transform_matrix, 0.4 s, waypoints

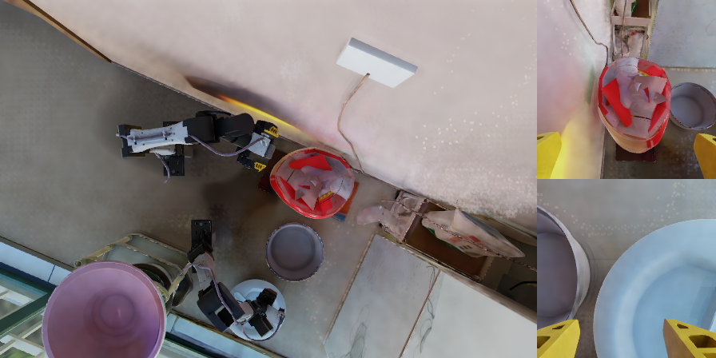R 194 -502 230, 39 -18 -90, -62 -78 -12, 55. L 343 79 666, 63 -51 -59, -62 -78 1, 93. Camera 313 13 1997, 0 -2 -100, 96 -27 1
right matrix: 0.681 -0.619 0.392 0.194 -0.605 -0.777 -0.176 -0.502 0.414 -0.117 -0.903 0.230; gripper: 0.055
left matrix: 0.462 -0.622 0.632 0.343 -0.361 -0.783 -0.507 0.079 0.810 0.006 -0.586 0.666; gripper: 0.093

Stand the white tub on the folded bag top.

right matrix: 0.789 -0.411 0.456 0.253 -0.409 -0.906 -0.110 -0.507 0.458 -0.100 -0.883 0.270
left matrix: 0.473 -0.618 0.628 0.343 -0.359 -0.786 -0.503 0.079 0.804 0.012 -0.594 0.667; gripper: 0.094
